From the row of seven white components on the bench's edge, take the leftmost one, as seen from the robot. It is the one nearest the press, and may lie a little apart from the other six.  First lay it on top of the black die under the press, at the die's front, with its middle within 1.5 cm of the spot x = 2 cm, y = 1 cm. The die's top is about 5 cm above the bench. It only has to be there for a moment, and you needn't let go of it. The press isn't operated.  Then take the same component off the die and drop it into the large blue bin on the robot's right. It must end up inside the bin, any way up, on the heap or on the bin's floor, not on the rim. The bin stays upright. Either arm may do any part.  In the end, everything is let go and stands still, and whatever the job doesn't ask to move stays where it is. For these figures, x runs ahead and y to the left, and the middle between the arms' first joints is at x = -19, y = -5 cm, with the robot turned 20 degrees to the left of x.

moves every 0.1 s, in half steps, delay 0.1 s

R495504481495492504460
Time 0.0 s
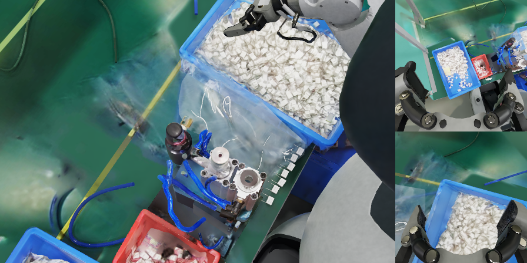C570 R517714396422557525530500595121e615709327 L466616225447559561575500566121e533631139

R491510462489484506460
R492518443484474505460
R493522432479468506460
R496526422476462501460
R497530414473458498464
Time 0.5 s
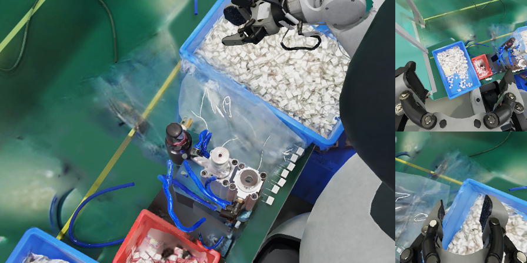C570 R514717382416554499508514599054e617708328 L466616225447559561575500566121e533631139

R501528413475452494480e539468571
R507526414477450490492e540456591
R524528423482448483500
R531524426484448479500
R549514432484450477500e512438594
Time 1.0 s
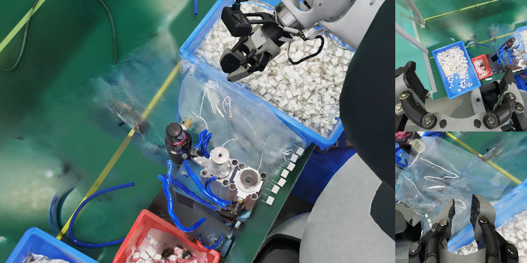C570 R516722358432553450467538586026e623700344 L466616225447559561575500566121e533631139

R567506436483450475500e518426595
R590496446476464466500
R596480451467480460500
R581476455462498461500e545432539
R567478456461508459500e548434529
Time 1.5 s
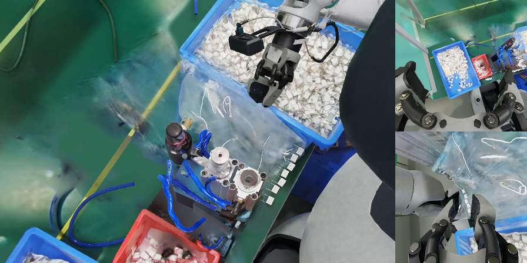C570 R534719341464547420457568559026e629685361 L466616225447559561575500566121e533631139

R556480454461512457500
R546480454463514458500
R537480453461516459500e532442516
R532482453461518459500e529434521
R532488453464518457500
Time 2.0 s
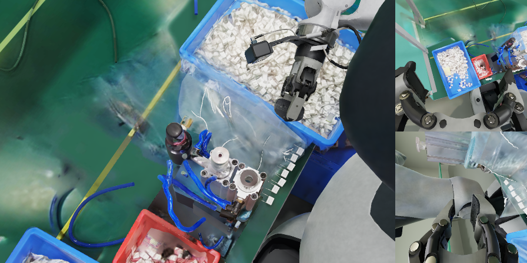C570 R545711329466527410493595531026e638672365 L466616225447559561575500566121e533631139

R528488451464518457500
R522488450464518457500
R516490449465520459500
R514492449465522459500
R515496448465524459500
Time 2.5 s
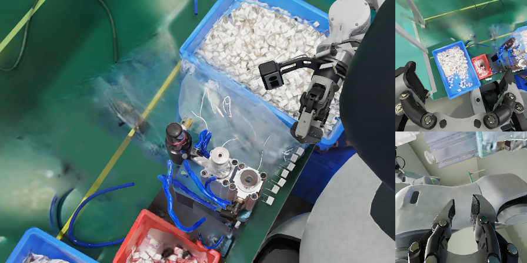C570 R548707317454511412532595495026e642658368 L466616225447559561575500566121e533631139

R515502448468526459500e474418538
R515506448468526459500
R516514445469526456500
R515520448473528455500
R508518458477534460500
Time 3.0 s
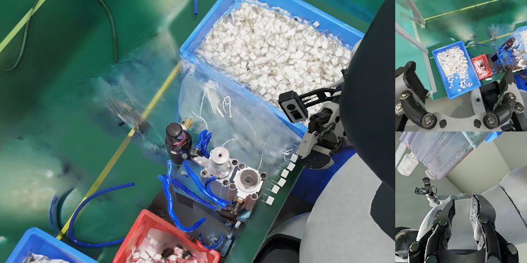C570 R548707307433506426555572457026e635643376 L466616225447559561575500566121e533631139

R505522464478536462500
R501528469478540462500
R496532475479542463500
R495538481481544462500
R493542488482544461500
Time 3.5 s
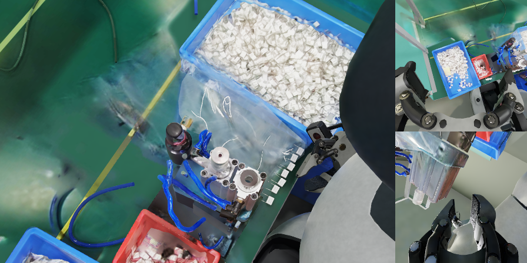C570 R548716300416523451554543427026e641647372 L466616225447559561575500566121e533631139

R493548491483544462500
R491552495483544462500
R488558501483544462500
R486560505483542462500
R485566507483540462500
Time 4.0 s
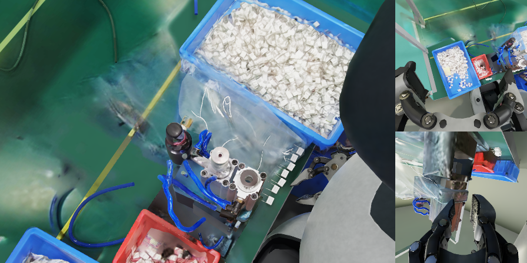C570 R547732299416551480532515407026e656662353 L466616225447559561575500566121e533631139

R483568508485538464500
R483568511487534467500
R483562511488528471500
R486552511490522477500
R487546510491518482500
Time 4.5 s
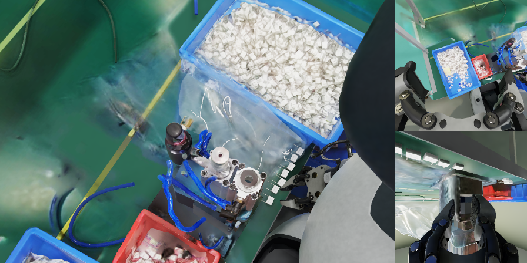C570 R545749302433574495506498400026e658678334 L466616225447559561575500566121e533631139

R492534506495514486500
R492522503495510491500
R496512501498504497500
R498504501
hold
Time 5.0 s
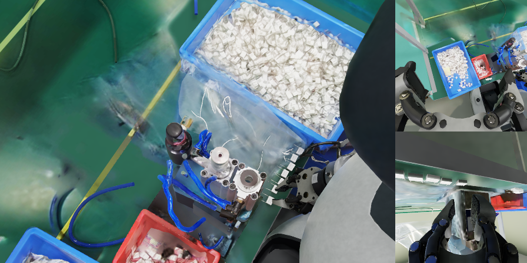C570 R544756303439580497497494400026e655685328 L466616225447559561575500566121e533631139

hold
hold
R497504500500508497500
R494508499499518496500
R489512493496524495500
R488514494496528495500
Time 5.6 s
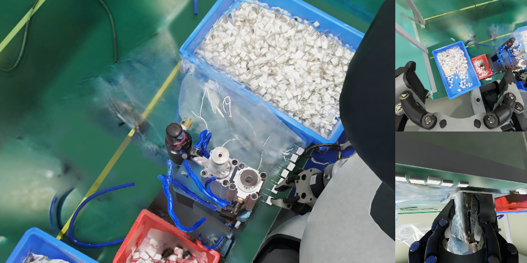C570 R543757304441581502488494401026e654687324 L466616225447559561575500566121e533631139

R487516493496528495500
R488520491496524495500
R491518495498516497500
R495516496499508498500
R498512497
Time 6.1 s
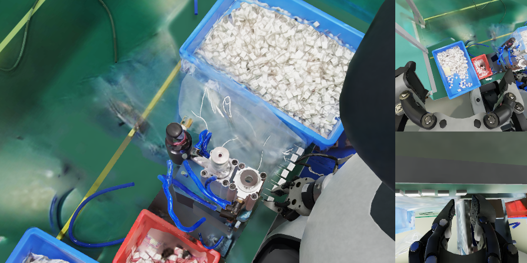C570 R541762303446583512468493405026e651692314 L466616225447559561575500566121e533631139

R499508498
R497506500
R497508500
R497506500
R499506498
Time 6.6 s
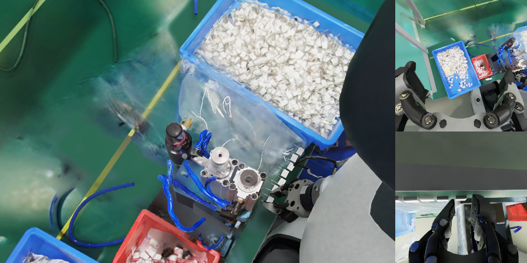C570 R541764303446583512468493405026e650692313 L466616225447559561575500566121e533631139

R497502500
hold
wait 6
R500500500500500500494
R500500500500500500494
R500500500500500500488
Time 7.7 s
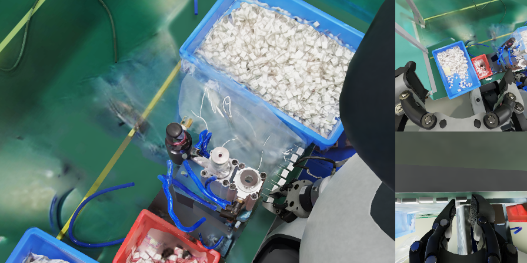C570 R541764303446583512468493406021e650693313 L466616225447559561575500566121e533631139

R500500500500500500489
R500500500500500500491
R500500500500500500491
R500500500500500500495
R500500500500500500495
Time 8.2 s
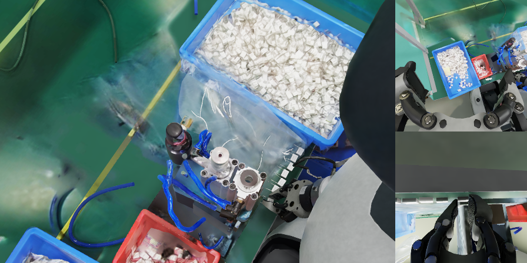C570 R541764303446583512468493406016e650692313 L466616225447559561575500566121e533631139

R502490499501498502494
R502478496500496503504
R499466486502486509500
R495458481504480515500
R494462479503478518500
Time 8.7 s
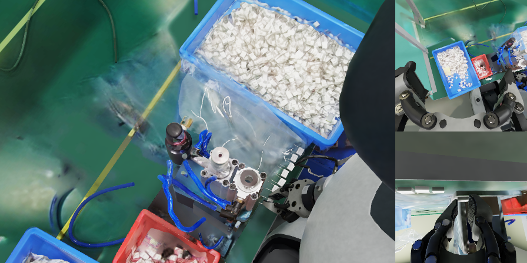C570 R540759301441580510474492404016e652691315 L466616225447559561575500566121e533631139

R491468479503478518500
R488474479503478518500
R486476478502478519500
R482480481500482520500
R478482484500484520500
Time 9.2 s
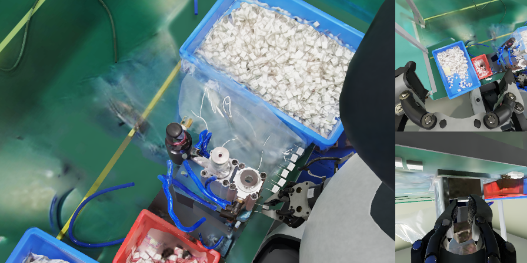C570 R535750295425567497496491400016e654688322 L466616225447559561575500566121e533631139

R481492489501490512500
R482498496502498509500
R488498497
hold
hold
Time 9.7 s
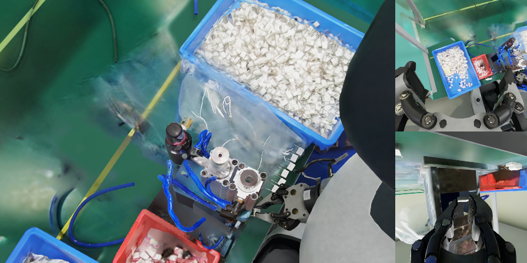C570 R531749294421561495500492400016e653689323 L466616225447559561575500566121e533631139

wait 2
R497500500501502502500
R493500501500504503500
R490502500499506506500
R486504501499508506500
R487504500500508503500
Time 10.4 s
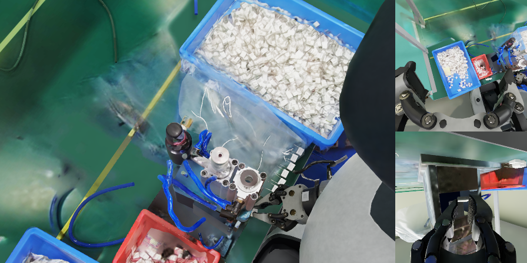C570 R530749294419559497497492400016e652689321 L466616225447559561575500566121e533631139

R484502499501506504500
R486502498
R490504500
R493502501
R493502501
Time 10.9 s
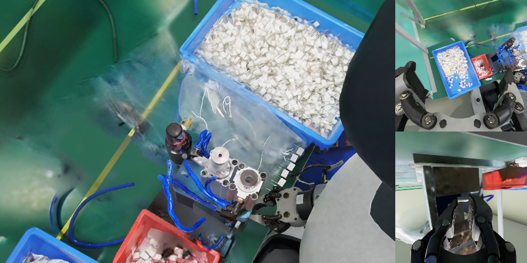C570 R526750294418557500494492400016e651692318 L466616225447559561575500566121e533631139

R494502499
R496500501
R497502500
R497502500
hold
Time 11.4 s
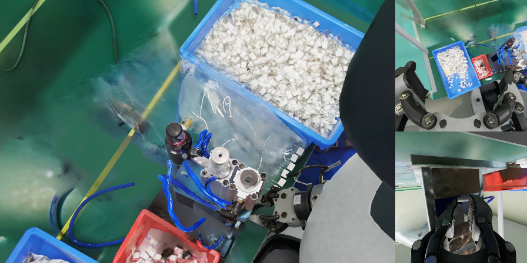C570 R525750294418557500494492401016e650692318 L466616225447559561575500566121e533631139

R500502500
hold
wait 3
R503498500
R506496501
R510494500
